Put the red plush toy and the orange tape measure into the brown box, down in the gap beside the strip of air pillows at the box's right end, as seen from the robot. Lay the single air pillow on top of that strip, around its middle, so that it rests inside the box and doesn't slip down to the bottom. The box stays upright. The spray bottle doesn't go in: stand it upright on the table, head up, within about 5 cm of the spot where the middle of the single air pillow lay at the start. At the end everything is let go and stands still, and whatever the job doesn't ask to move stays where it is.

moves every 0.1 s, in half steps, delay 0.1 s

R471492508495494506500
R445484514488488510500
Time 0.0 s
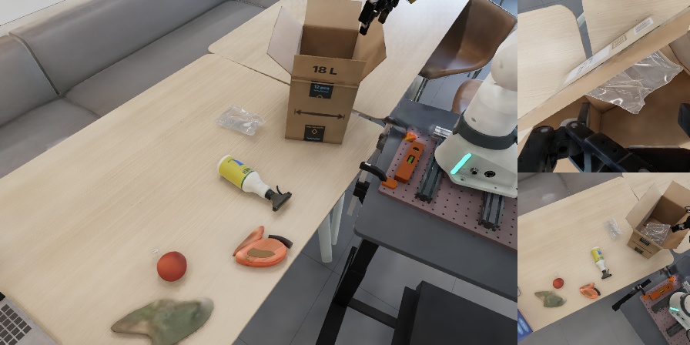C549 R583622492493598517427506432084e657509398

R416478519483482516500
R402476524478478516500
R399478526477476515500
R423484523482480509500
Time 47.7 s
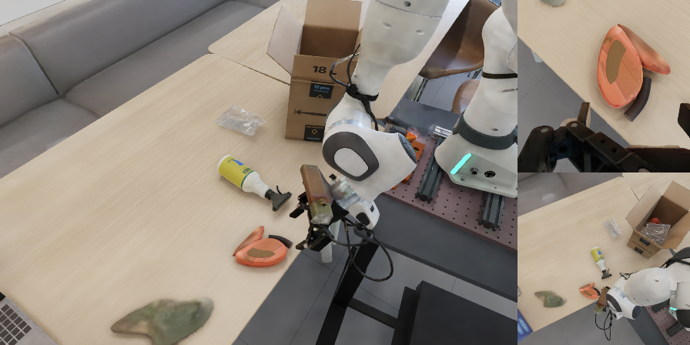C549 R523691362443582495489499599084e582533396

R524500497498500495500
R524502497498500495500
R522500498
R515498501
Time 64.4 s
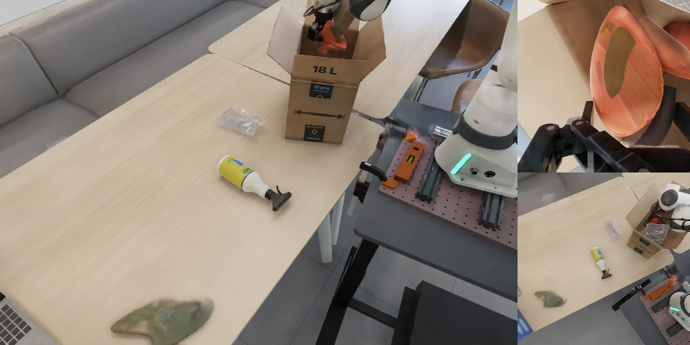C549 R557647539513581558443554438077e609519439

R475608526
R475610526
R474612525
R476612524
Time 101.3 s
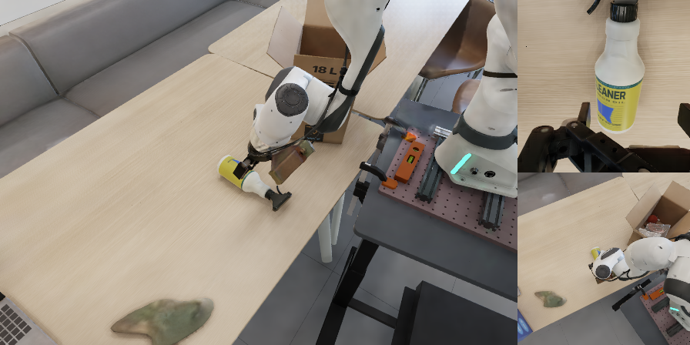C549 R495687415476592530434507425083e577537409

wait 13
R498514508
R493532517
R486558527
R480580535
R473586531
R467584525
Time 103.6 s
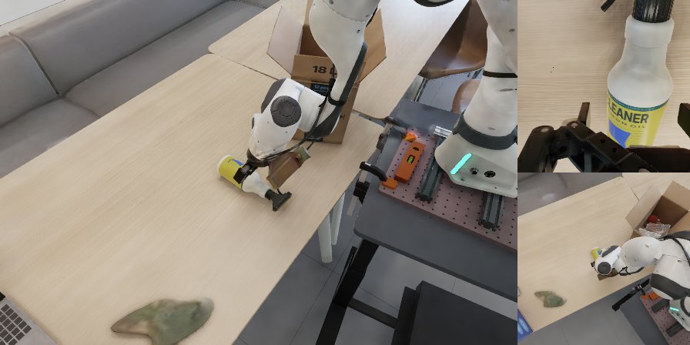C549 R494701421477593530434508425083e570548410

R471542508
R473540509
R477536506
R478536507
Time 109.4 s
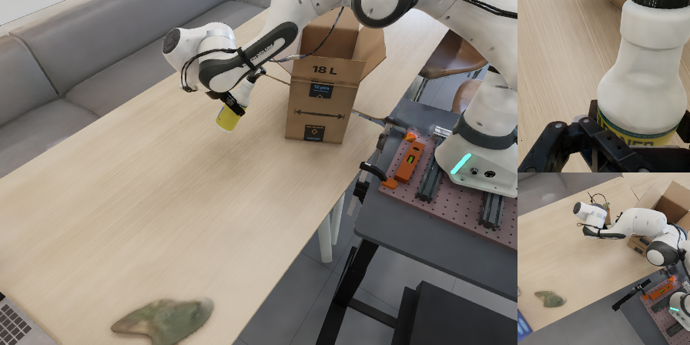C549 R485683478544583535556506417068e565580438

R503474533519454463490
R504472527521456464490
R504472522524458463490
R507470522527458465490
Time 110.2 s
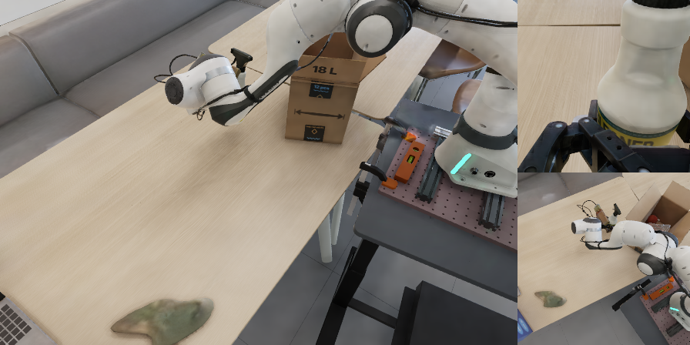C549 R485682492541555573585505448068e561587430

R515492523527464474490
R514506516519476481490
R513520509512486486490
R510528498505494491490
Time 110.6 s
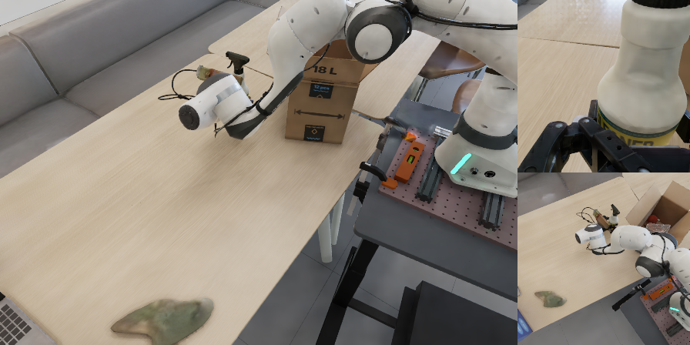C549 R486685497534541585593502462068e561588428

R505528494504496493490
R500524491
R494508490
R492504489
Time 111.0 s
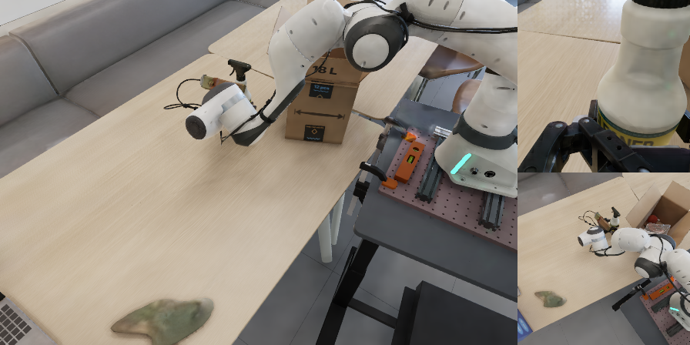C549 R488692498533539586593500464068e561592428

R492500489
R492498489
R494498490
R494500490
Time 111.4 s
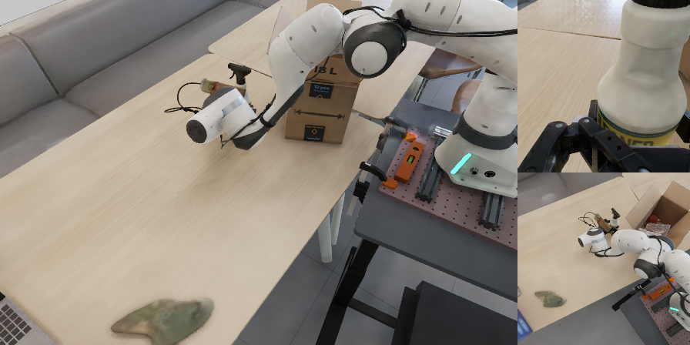C549 R488694498533539586593501464068e561595427

R493502492
R494506490
R497506489
R498506487
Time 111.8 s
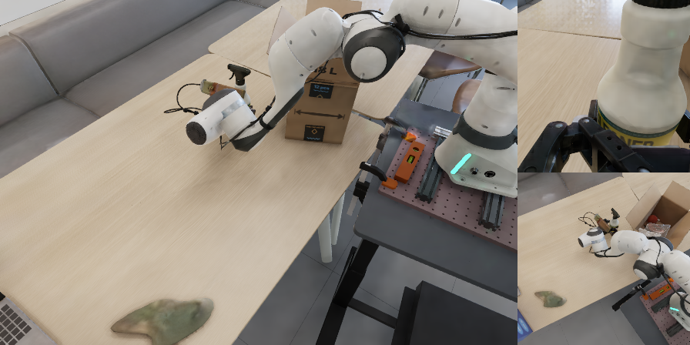C549 R487695498532538587593502464068e561597427

R500506487
R500506487
R500506487
R500506487
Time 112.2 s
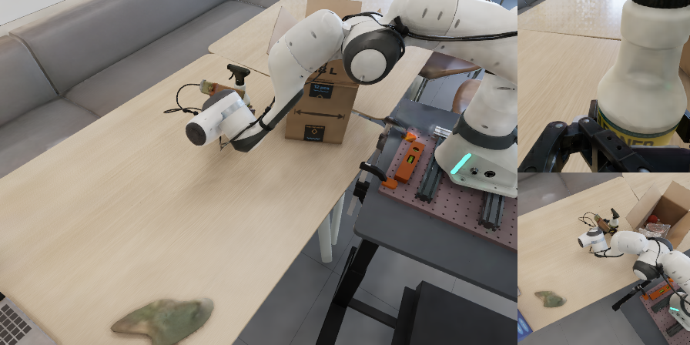C549 R487695498532538587593502464068e561598426

R502506488
R502506488
R504506488
R506504489
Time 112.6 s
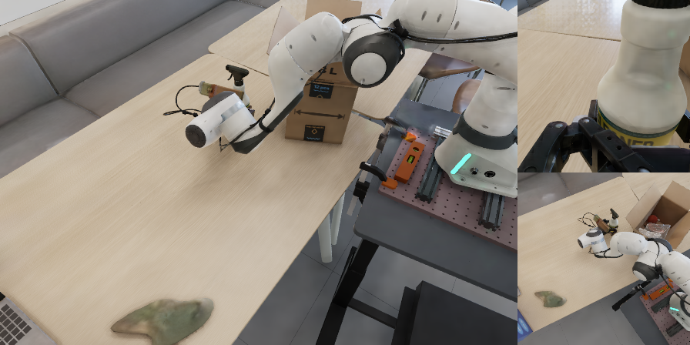C549 R487695498532537587594501466068e561599426

R506504489
R506504492
R506504492
R507504495
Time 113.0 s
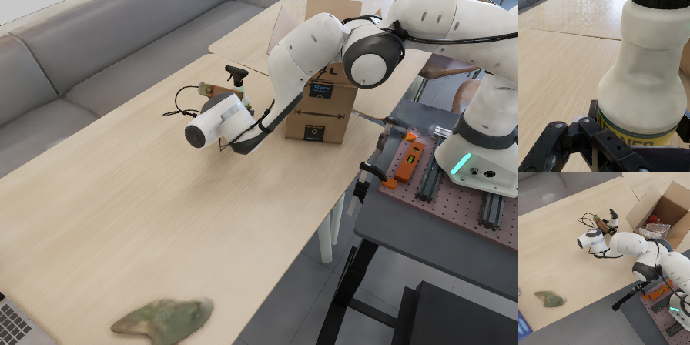C549 R486695497532537587594500465068e561599425

R506504497
R506504497
R503502499
R499500502500500500490
R498500504500498500516
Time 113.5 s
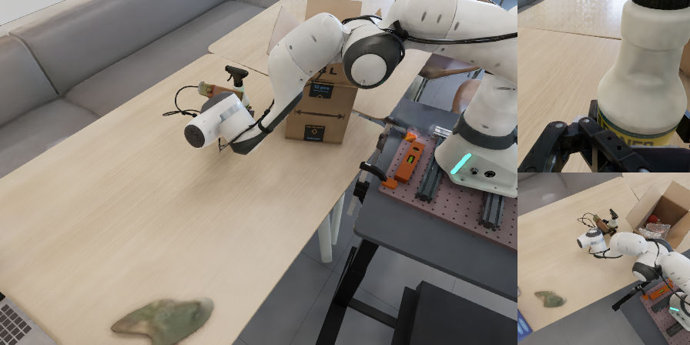C549 R487695497533537587594500465068e561600425

R498500504500498500516
R498500504500498500516
R497498505502498501510
R495492509
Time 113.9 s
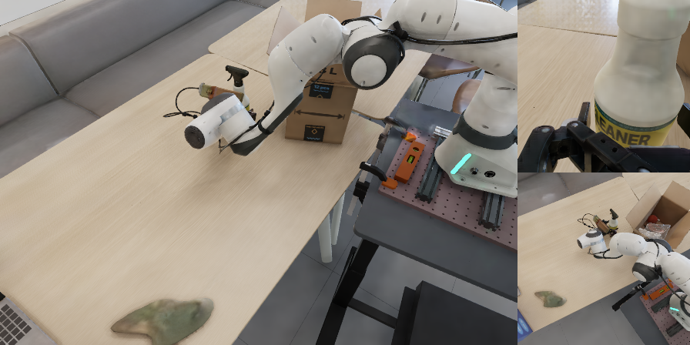C549 R487696496533538586594499465083e561600425

R494488512
R493486514
R494488512
R494490511
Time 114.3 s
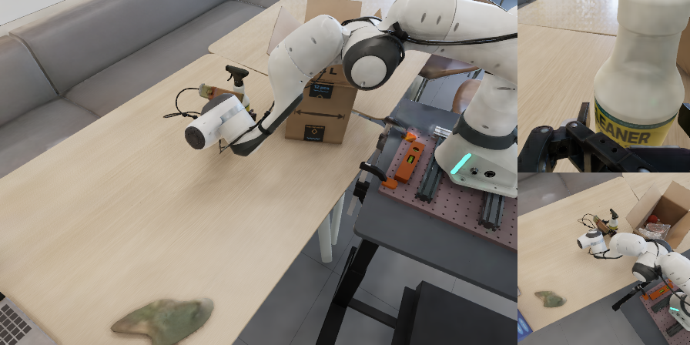C549 R487696496533538587594500465084e561600425

R496492507
R498494504
R492482485
R487472469
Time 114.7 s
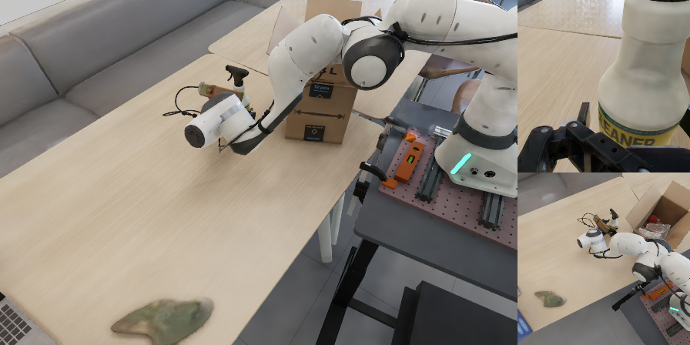C549 R486695497532538587594500465084e561600425

R479460444
R478452425
R482444414
R486442409
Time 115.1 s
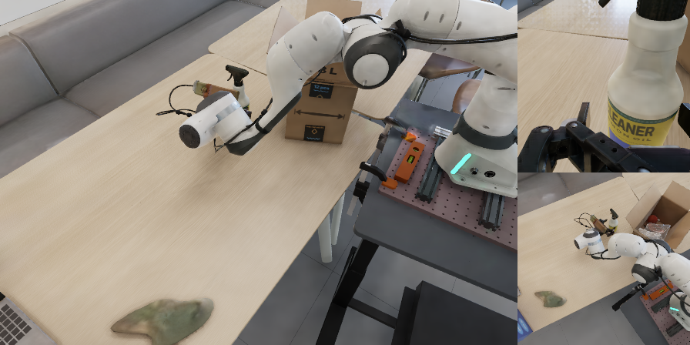C549 R482691491530538588594502467084e560598422

R493448418498504495500
R499456428498506495500
R508472450497506494500
R515486472497506494500
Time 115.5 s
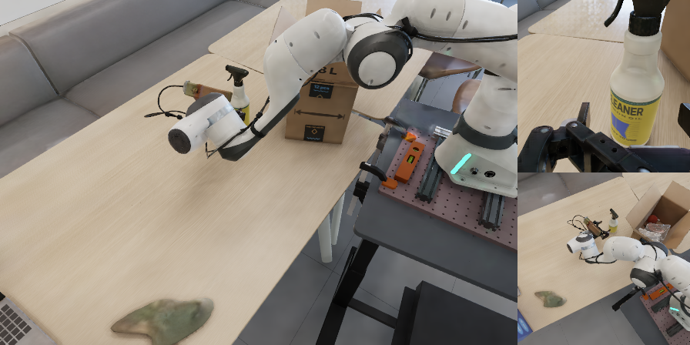C549 R477683480529537588595503468084e559595417

R519496485497506494500
R521500490497506494500
R521502490497506494500
R521502490497506494500
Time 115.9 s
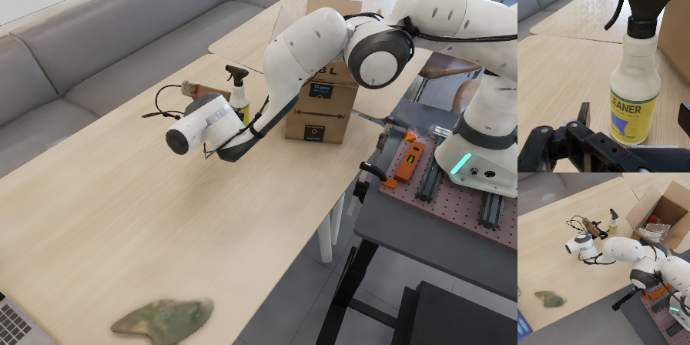C549 R477682479529537588595503468084e559594416

R516500490498504495500
R511500492
R505500494
R503498495
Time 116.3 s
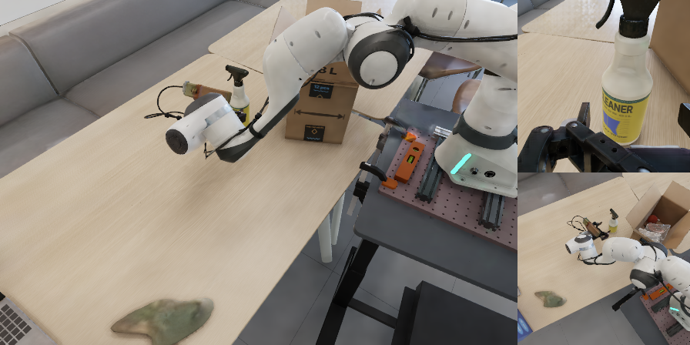C549 R479682478532537587594500466084e559594416

R500498496
R499496497
hold
hold
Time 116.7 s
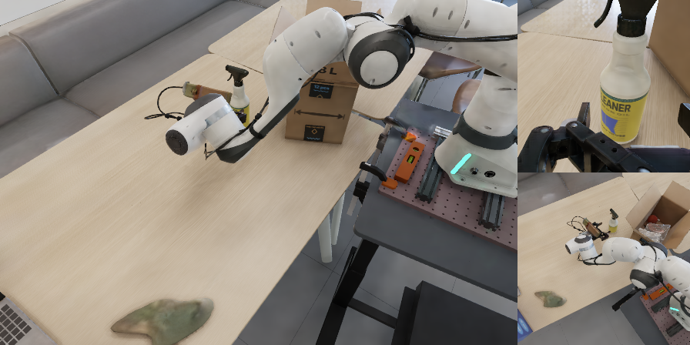C549 R479682477532537587594500466084e559593416

hold
hold
hold
hold
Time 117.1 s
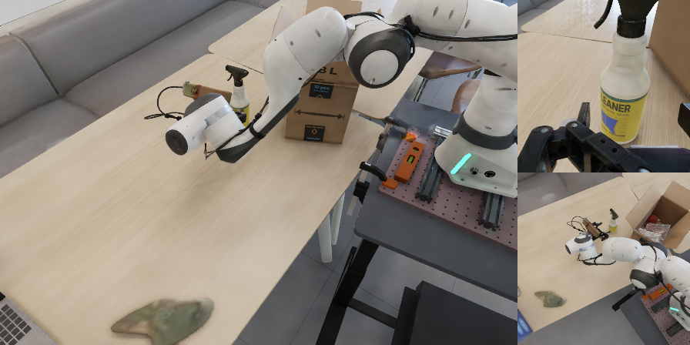C549 R479682477532537587594500466084e559593416

hold
hold
hold
hold
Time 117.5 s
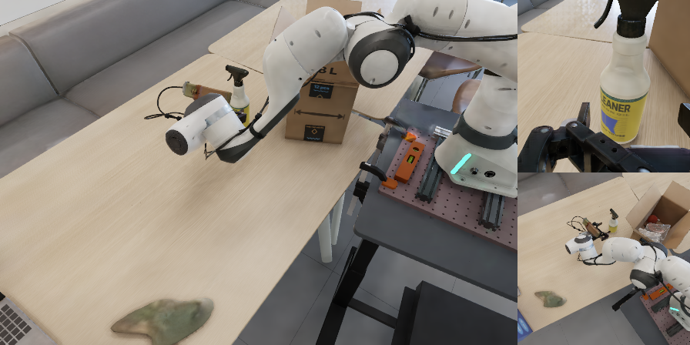C549 R479682477532537587594500466084e559593416

hold
hold
hold
hold
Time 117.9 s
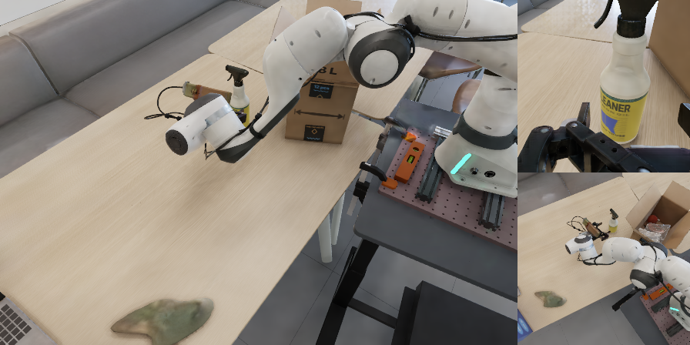C549 R479682477532537587594500466084e559593416

done
